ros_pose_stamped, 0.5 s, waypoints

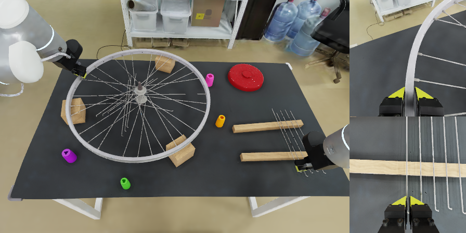R 394 -460 42, 10 1 -99, 8 -100 -1, 4. L 797 388 84, 32 -13 -94, -39 -92 0, 14. Camera 150 15 722, 56 -4 -83, -1 -100 4
right_pose: {position: {x: 0.3939, y: -0.4605, z: 0.0424}, orientation: {x: -0.998, y: -0.040, z: -0.051, w: 0.005}}
right_gripper: {position: 0.0041}
left_pose: {position: {x: 0.7969, y: 0.3877, z: 0.0837}, orientation: {x: 0.965, y: -0.194, z: 0.171, w: 0.035}}
left_gripper: {position: 0.0141}

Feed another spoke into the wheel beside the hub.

right_pose: {position: {x: 0.4330, y: -0.4195, z: 0.1094}, orientation: {x: -0.994, y: -0.103, z: -0.035, w: 0.019}}
right_gripper: {position: 0.0000}
left_pose: {position: {x: 0.7968, y: 0.3876, z: 0.0837}, orientation: {x: 0.965, y: -0.193, z: 0.171, w: 0.035}}
left_gripper: {position: 0.0000}
